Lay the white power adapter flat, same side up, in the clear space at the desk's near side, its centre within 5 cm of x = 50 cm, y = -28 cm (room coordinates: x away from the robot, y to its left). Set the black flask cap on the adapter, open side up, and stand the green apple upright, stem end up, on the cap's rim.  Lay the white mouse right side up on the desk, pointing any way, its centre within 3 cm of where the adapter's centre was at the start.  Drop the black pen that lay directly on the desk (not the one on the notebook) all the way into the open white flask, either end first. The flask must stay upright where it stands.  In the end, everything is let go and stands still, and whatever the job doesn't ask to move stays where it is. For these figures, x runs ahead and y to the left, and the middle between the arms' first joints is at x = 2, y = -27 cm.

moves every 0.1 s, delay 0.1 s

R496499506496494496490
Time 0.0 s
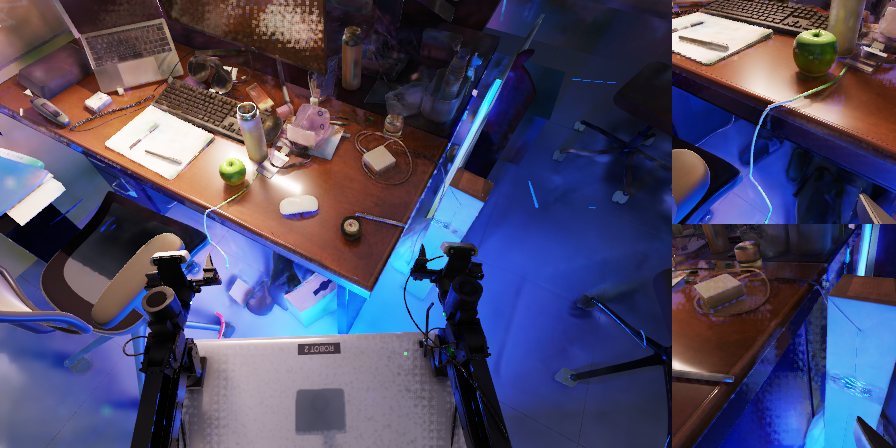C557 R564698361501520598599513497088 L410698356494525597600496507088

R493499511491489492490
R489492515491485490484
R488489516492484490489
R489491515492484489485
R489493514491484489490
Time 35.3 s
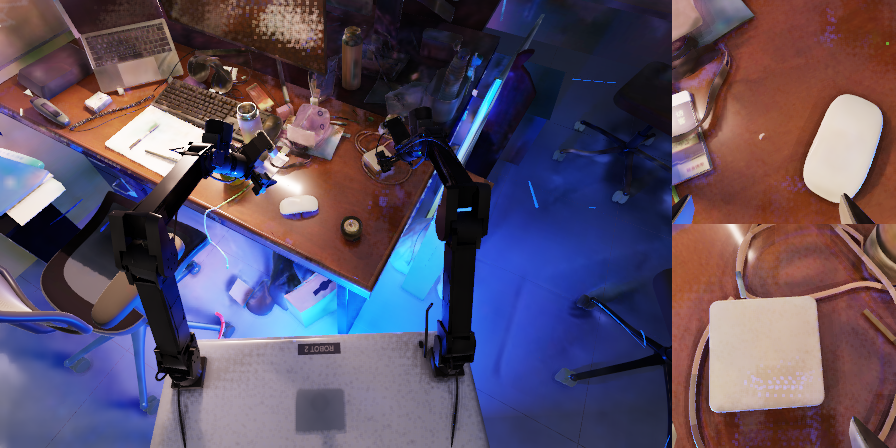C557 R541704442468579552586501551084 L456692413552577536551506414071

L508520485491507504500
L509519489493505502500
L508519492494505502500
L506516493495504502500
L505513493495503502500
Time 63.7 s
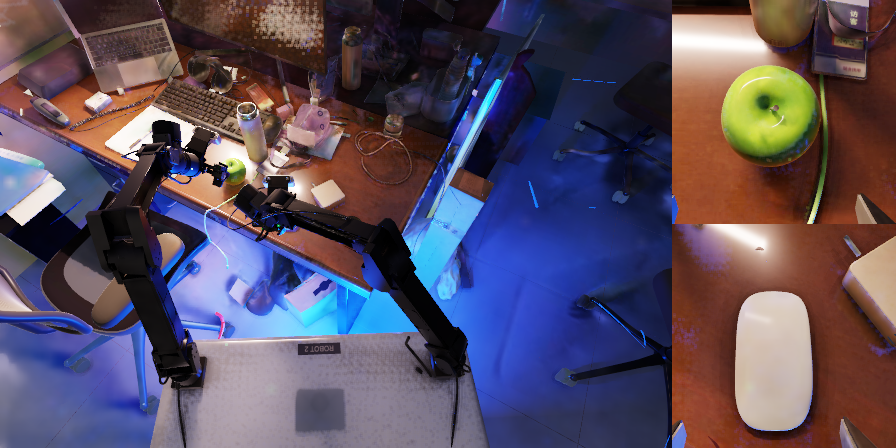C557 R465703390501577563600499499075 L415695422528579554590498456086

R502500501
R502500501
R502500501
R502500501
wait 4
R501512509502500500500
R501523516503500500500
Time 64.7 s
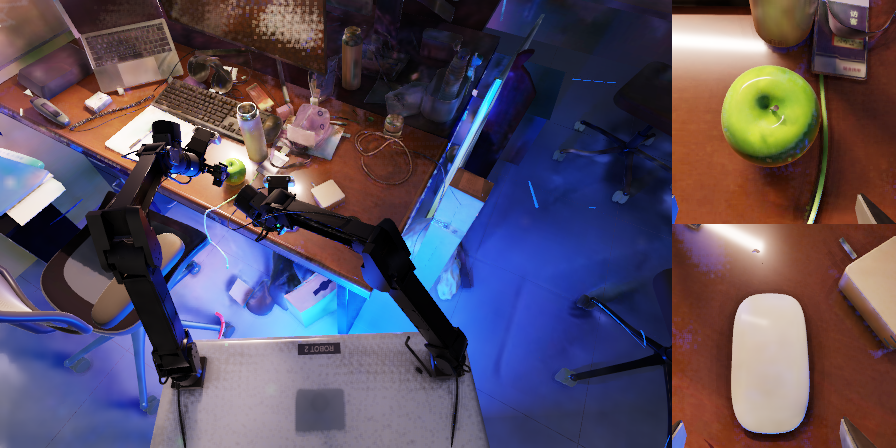C557 R465704391502577564600498498075 L415695422528579554590498456086

R501520516
R500515516
R498513514502499501500
R500515514
R500512512502499500500
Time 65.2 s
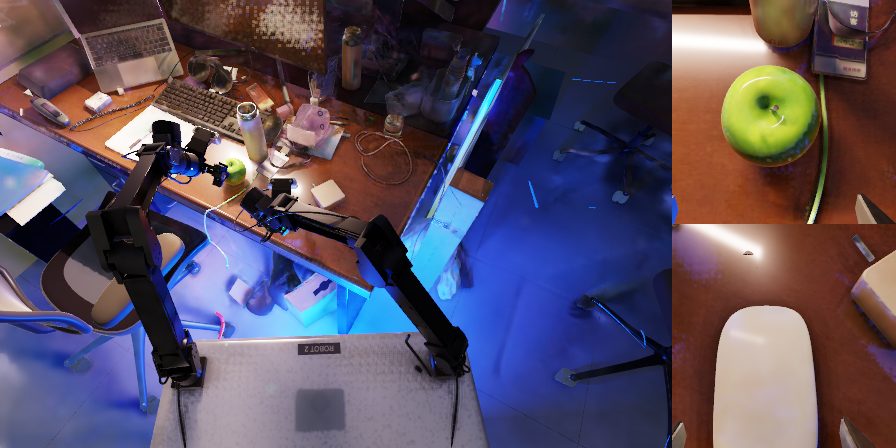C557 R466713397503575566600498498075 L415695422528579554590498456086

R499507507
R499506505
R499506506
R500507507
R500506507
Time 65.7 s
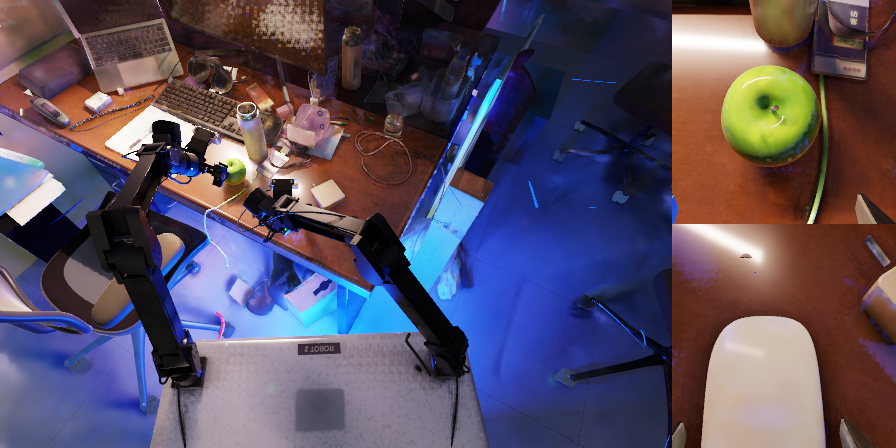C557 R466717400503574567600498498075 L415695422528579554590498456086

R499504507
R498504507
R499503505
R499501503
R498500502
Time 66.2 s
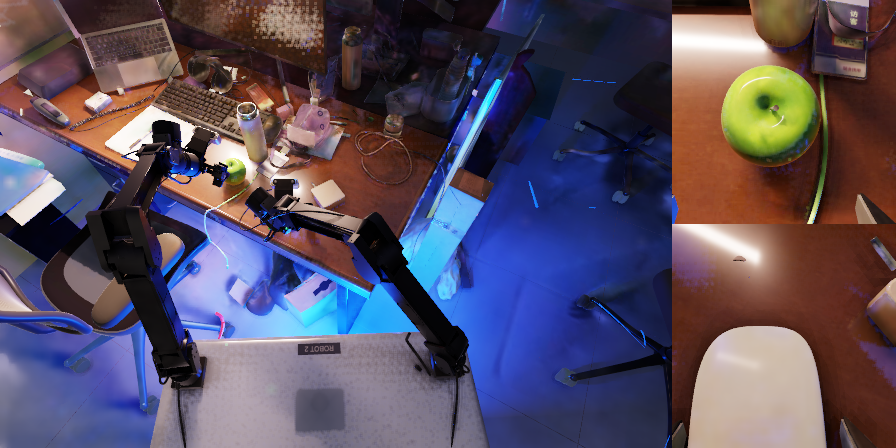C557 R466719403503574567600498498075 L415695422528579554590498456086

R498501501
R498501501
R498500501
hold
hold
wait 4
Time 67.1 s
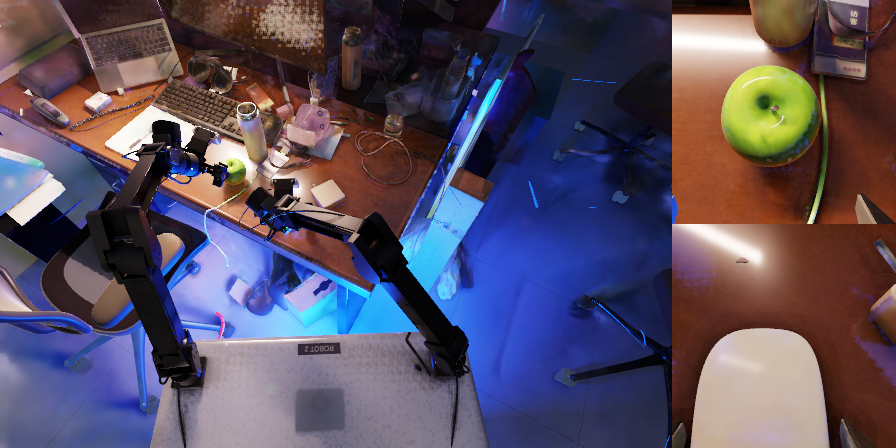C557 R466719403502574567600498498075 L415695422528579554590498456086

hold
hold
R500500500500500500468
R500500500500500500468
R500500500500500500482
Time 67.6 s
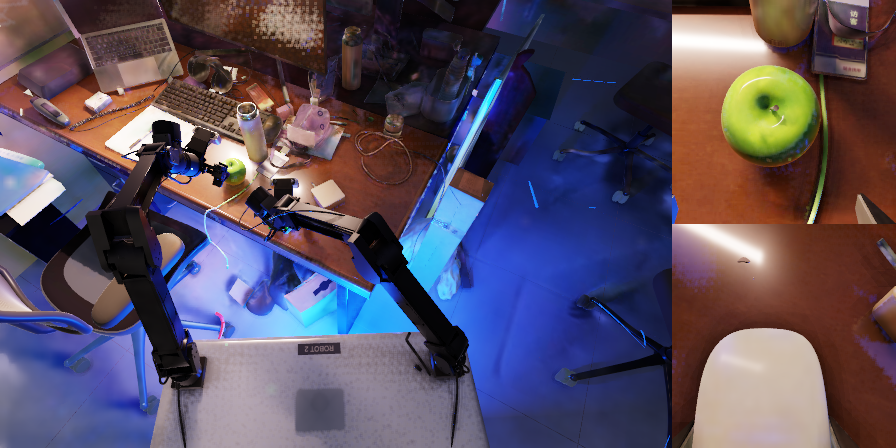C557 R465719403502574567600498499060 L415695422528579554590498456086

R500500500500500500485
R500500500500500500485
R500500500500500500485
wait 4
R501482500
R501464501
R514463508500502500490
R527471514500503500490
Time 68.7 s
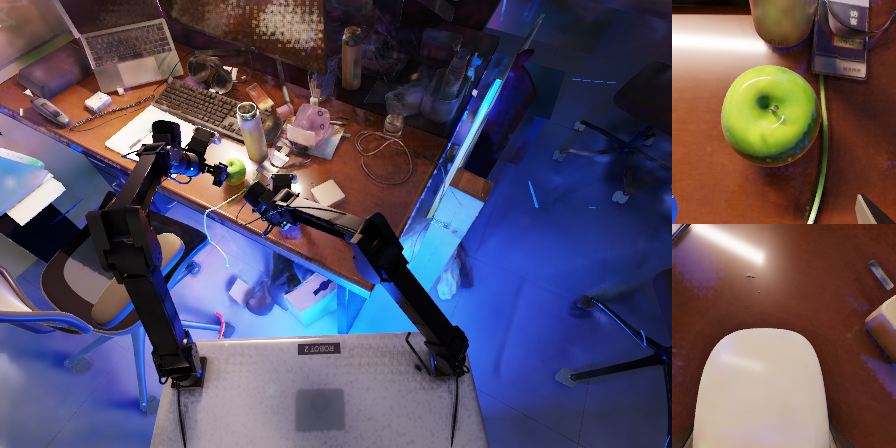C557 R465713403502575566600499499059 L415695422528579554590498456086

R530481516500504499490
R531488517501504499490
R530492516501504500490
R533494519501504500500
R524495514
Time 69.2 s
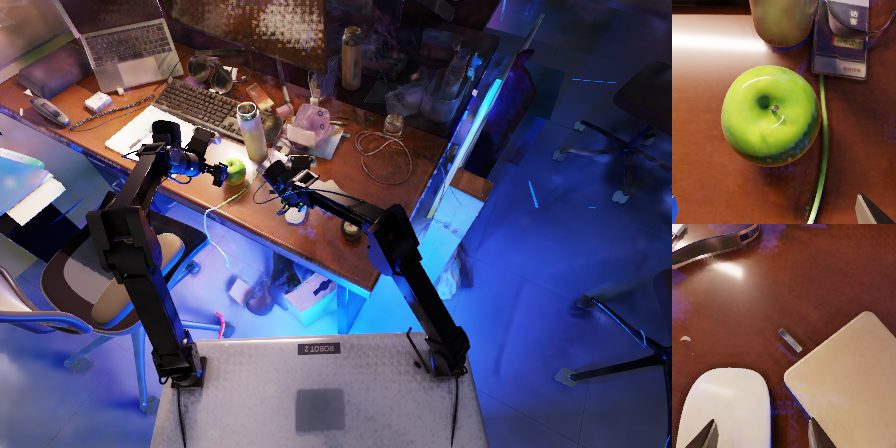C557 R480707412507575566600498492044 L415695422528579554590498456086

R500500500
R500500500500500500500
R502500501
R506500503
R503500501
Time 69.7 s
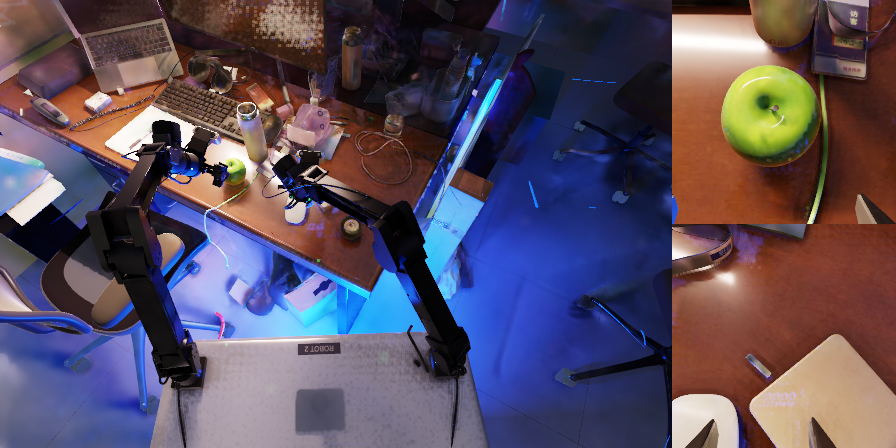C557 R484707415508574566599498490044 L415695422528579554590498456086

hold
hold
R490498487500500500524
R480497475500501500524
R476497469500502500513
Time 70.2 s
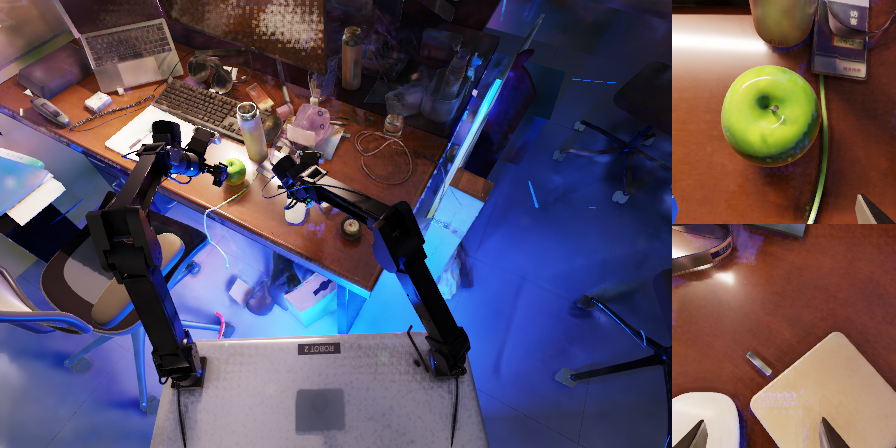C557 R482707413508574566600498490060 L415695422528579554590498456086

R486496479
R492498485501503499506
R493498486501503499506
R491499485
R493499487
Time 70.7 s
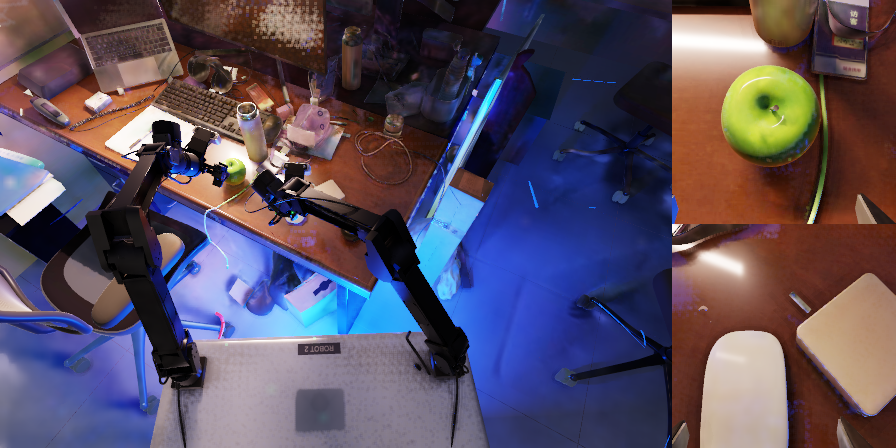C557 R473705403508574566599499489072 L415695422528579554590498456086

R496500491
R498500493
R498500493
R498499494500502499500
R498499494
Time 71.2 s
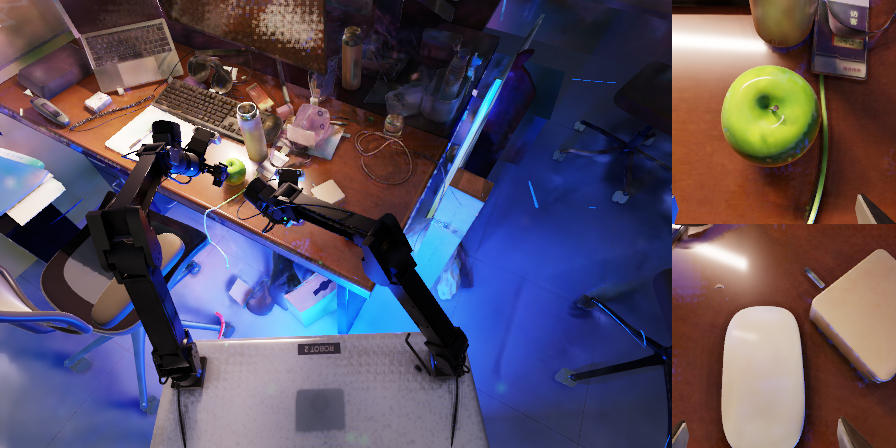C557 R470705398508574566599499489072 L415695422528579554590498456086

R498500494
R499500495
R501500498
R503500500
R503500500
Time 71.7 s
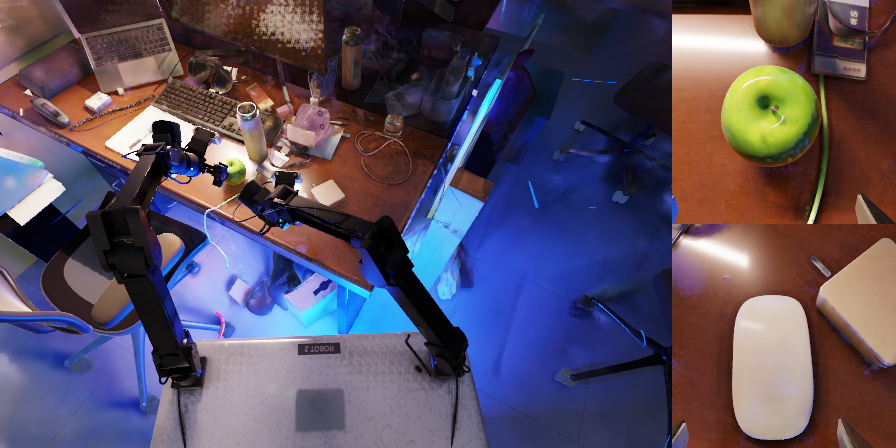C557 R469705396508575566599500488072 L415695422528579554590498456086

R503500500
R503500500
R503500500
R503500500
R503500500
R502501500
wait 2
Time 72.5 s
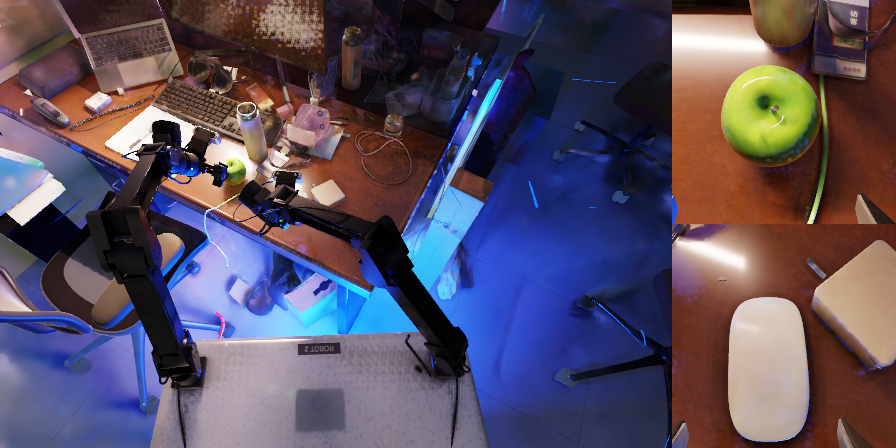C557 R469705396509574566599499487072 L415695422528579554590498456086

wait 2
R502512509500499499500
R503521516499498499500
R502518515
R501514514
R498513512499497502500
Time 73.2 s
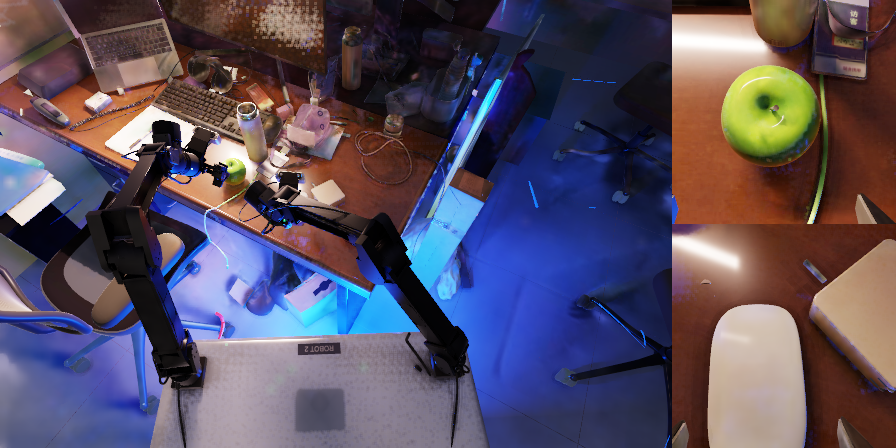C557 R471711401511574566599497488072 L415695422528579554590498456086

R499515512499498502500
R499512511
R498507506
R498505505
R498504506
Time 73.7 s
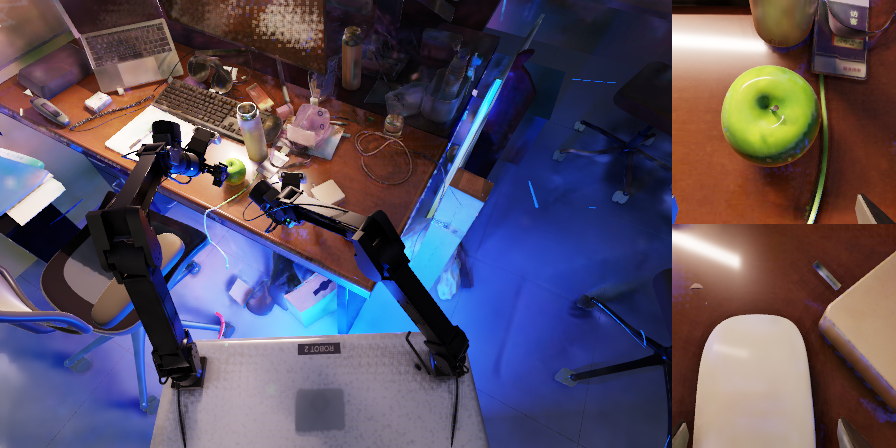C557 R471716405510575566599497489072 L415695422528579554590498456086

R498506507
R498506507
R498505506
R498505506
R497503504
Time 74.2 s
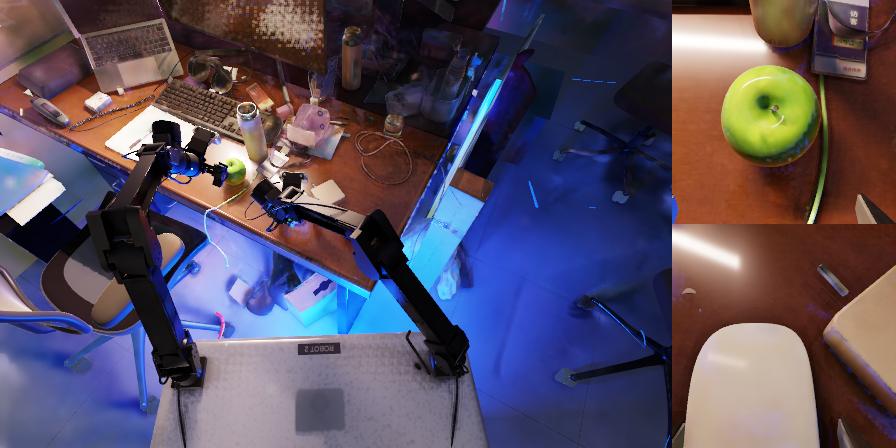C557 R472719407510575566599497489072 L415695422528579554590498456086

R497501503
R497499502
R498499501
R498500501
R498500501
R498500501
R498500501
R498500501
R498500501
R498500501
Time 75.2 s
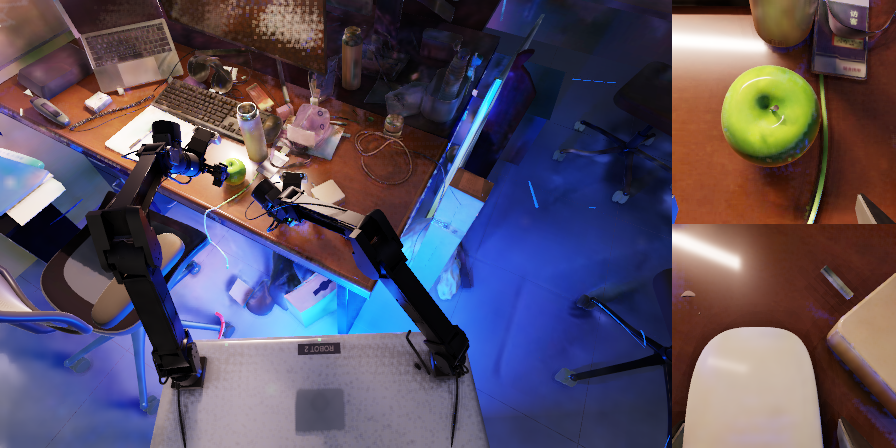C557 R471719408509575566599497489072 L415695422528579554590498456086

hold
hold
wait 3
R499499500
hold
hold
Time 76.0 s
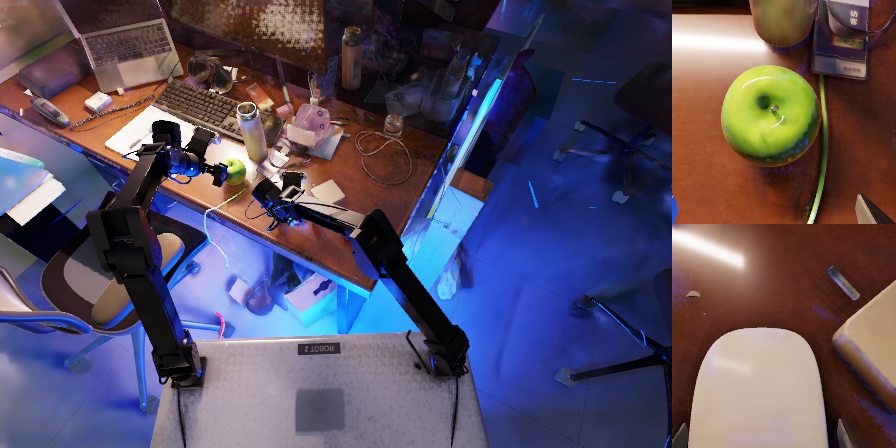C557 R471719408508575566599499489072 L415695422528579554590498456086

hold
hold
R500501499499499499471
R501502499499499499471
R501502499500500499483
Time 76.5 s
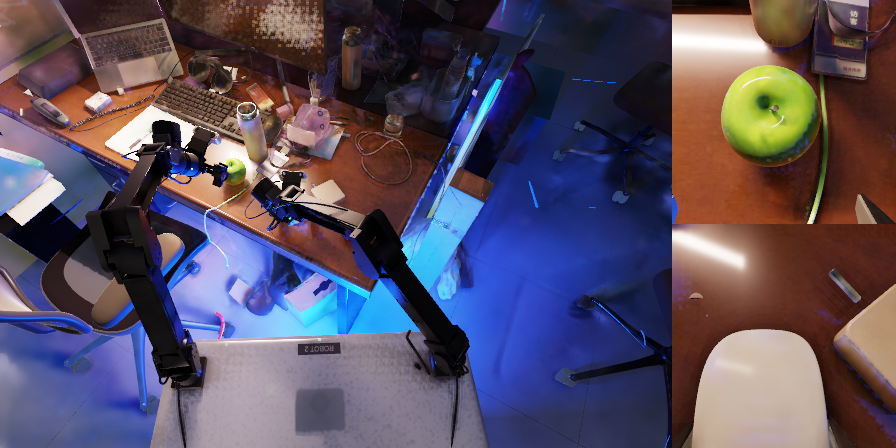C557 R471719408508575566599498490060 L415695422528579554590498456086

R501501500500500500485
R501501500500500500485
R501502499500500500485
R501502499
hold
hold
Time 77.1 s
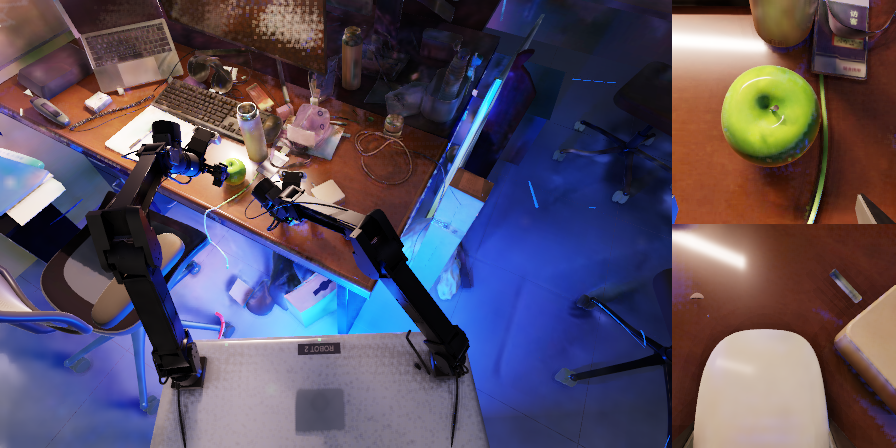C557 R471719408508575566599499490059 L415695422528579554590498456086

hold
hold
R501484500
R501467500
R510458507500501500490
R521459514501503500490
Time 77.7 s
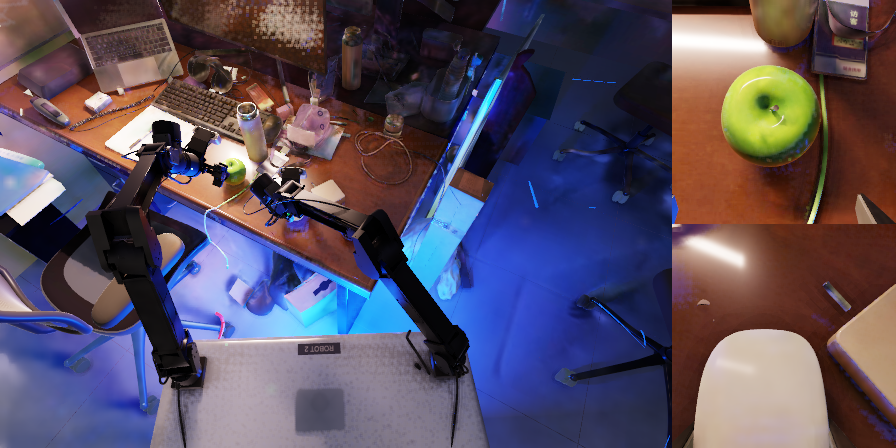C557 R471714408508576565600498490059 L415695422528579554590498456086

R532473519501504500490
R535484521502504500490
R533491521502503501490
R518491515502502502490
R519489517503502502490
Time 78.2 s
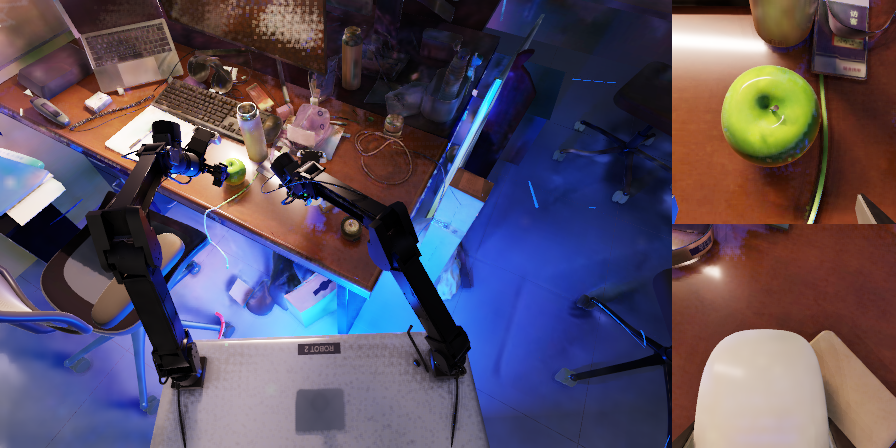C557 R486708416513577563599496484059 L415695422528579554590498456086

R523489519503502502490
R531489523503504502490
R522489518503503501490
R520490516503502501490
R522490518503502501490
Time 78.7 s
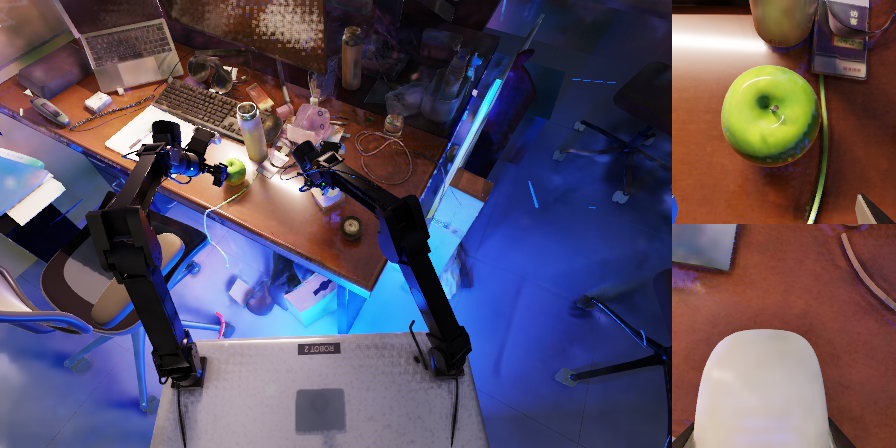C557 R497708424516577562598496480059 L415695422528579554590498456086

R531490523503504502490
R524489518504503501490
R521489517504502501490
R522489519503502501490
R531489524503503502490
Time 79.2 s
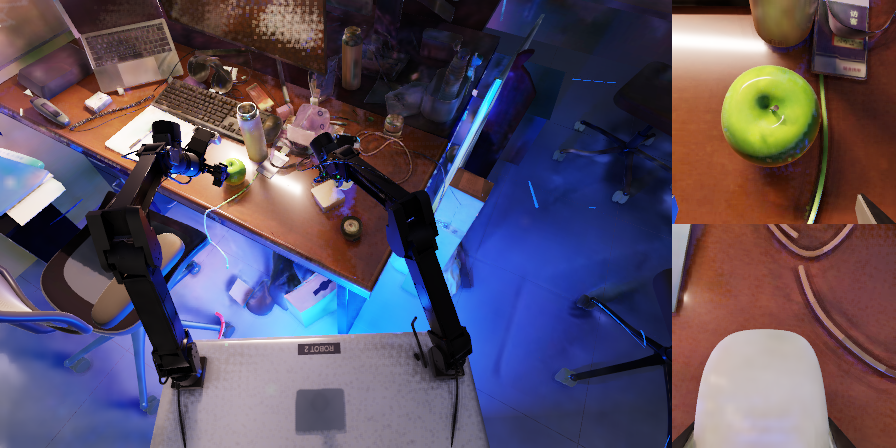C557 R508708431518577562597496476059 L415695422528579554590498456086

R524491518503503501490
R521495517502502500490
R521495519502502501490
R531494523502503501490
R525494517502503500490
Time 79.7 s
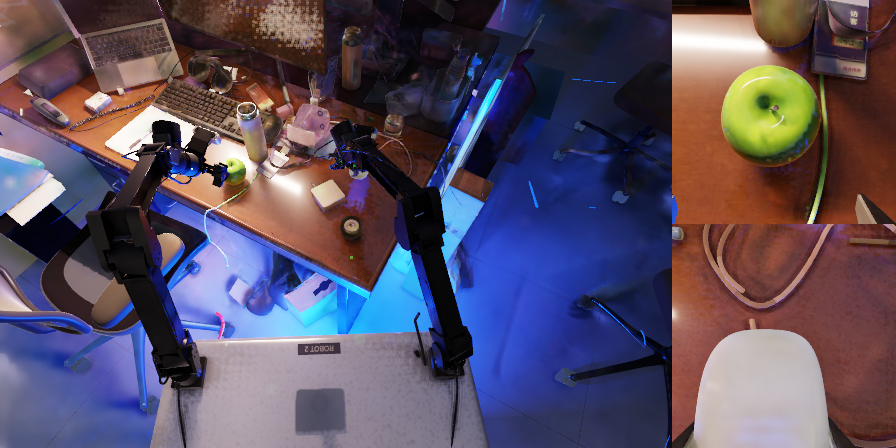C557 R521707440520576561596498471059 L415695422528579554590498456086

R522496516502502500490
R522498518502502500490
R529499520502503500490
R524497515502503500490
R512504510
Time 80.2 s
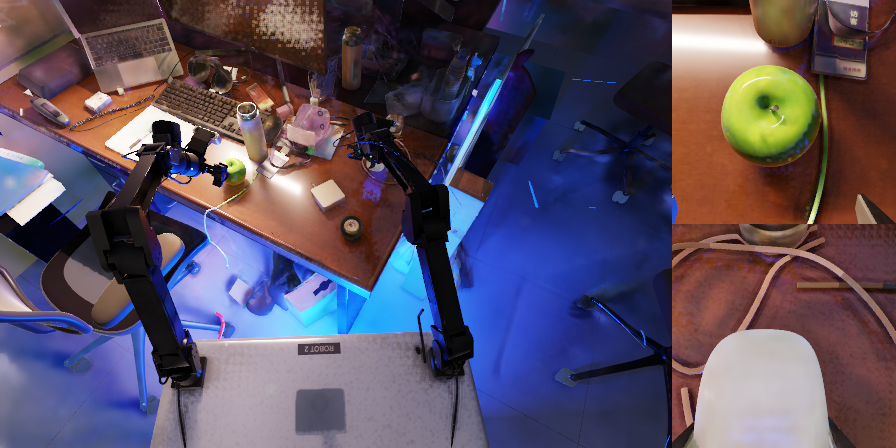C557 R535709448524576560594497466059 L415695422528579554590498456086

R502510507
R502512507
R504508507
R503504508503501501490
R502500507503501501490
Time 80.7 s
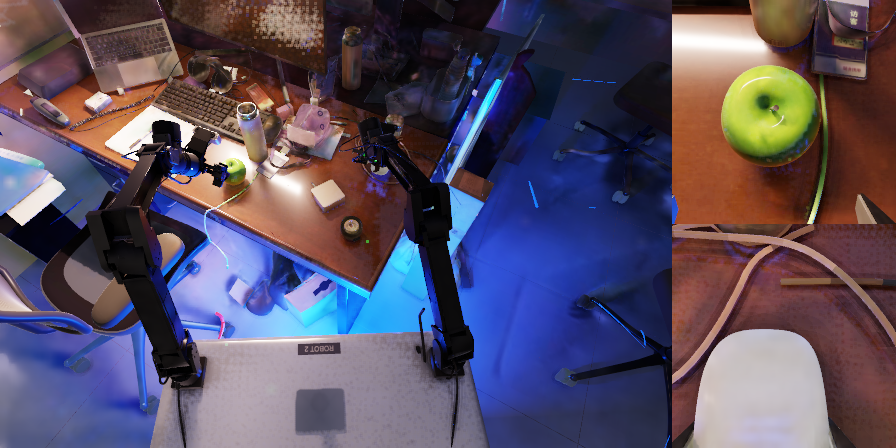C557 R537715449524577559594497465059 L415695422528579554590498456086

R501500505
R500500505503500500490
R500501505503500500490
R499501505503500501490
R499500505503500500490
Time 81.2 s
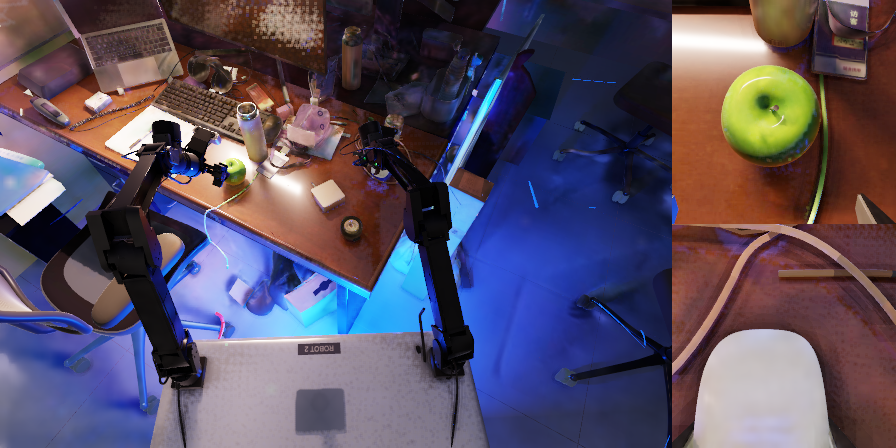C557 R538719450524577559594497465059 L415695422528579554590498456086

R500498505
R500498503
R500498503
R500498502
R500498502
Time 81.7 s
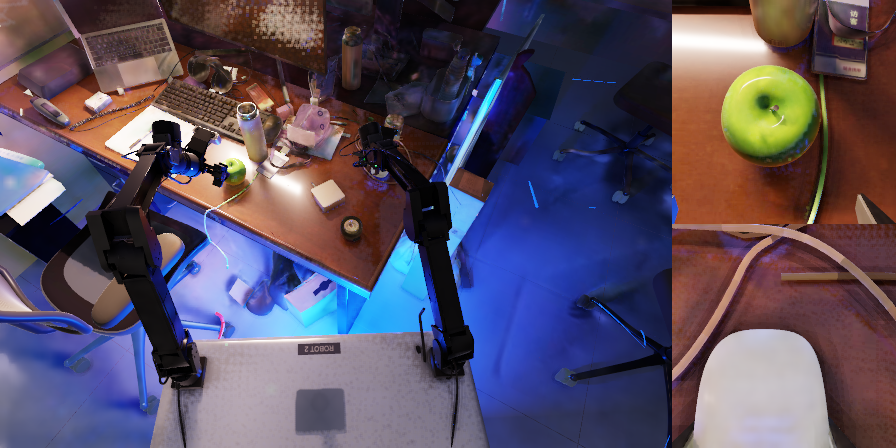C557 R538719450524576561594498465059 L415695422528579554590498456086

R500498502
R500497502
R500498502
R500498502
R500497502
R500497502
R500498502
R500498502
R500497502
R500498502
R500498502
R500498502
R500497502
R500497502
R500498502
R500498502
R500498502
R500498502
R500498501
R500497502
R500499501
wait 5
R500499500500500500515
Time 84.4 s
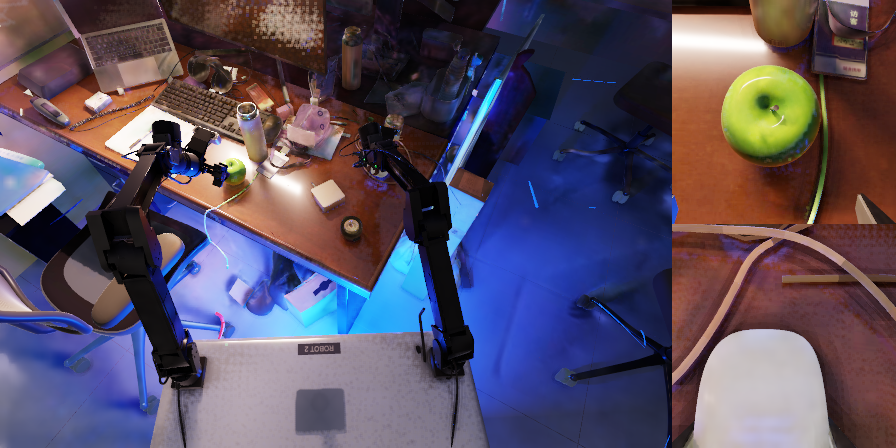C557 R538719451524575561594498465059 L415695422528579554590498456086

R500499500500500500515
R500499500500500501511
hold
hold
R500498501
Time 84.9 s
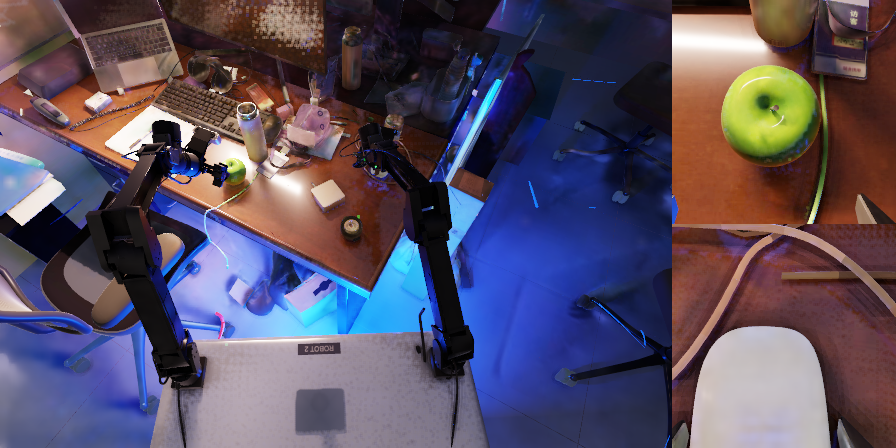C557 R538720450524576561594498465072 L415695422528579554590498456086

R500498501
R500498501
R500498501
R500498501
R500498501
R500498501
R500498501
R500498501
R499498501
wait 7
R496486492
R493472483
R490464475500498500500
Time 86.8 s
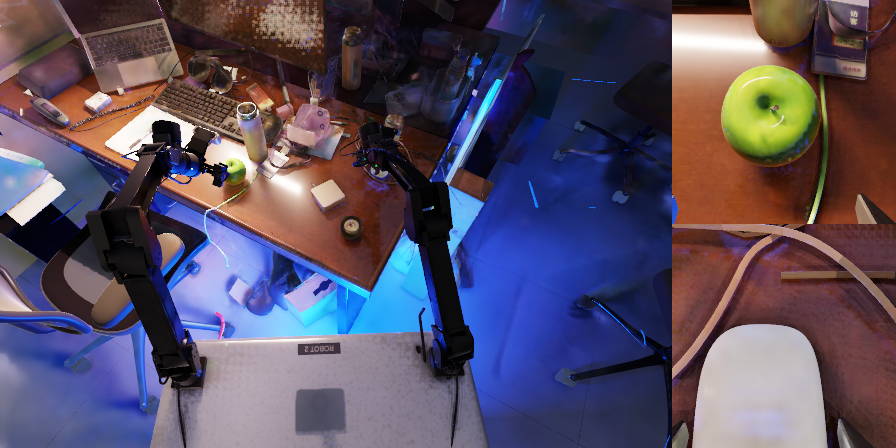C557 R537717449524576560594498466072 L415695422528579554590498456086

R490465471500496499500
R491479467498492499506
R490487465498489499506
R490491470498488500500
R489491471499487500505
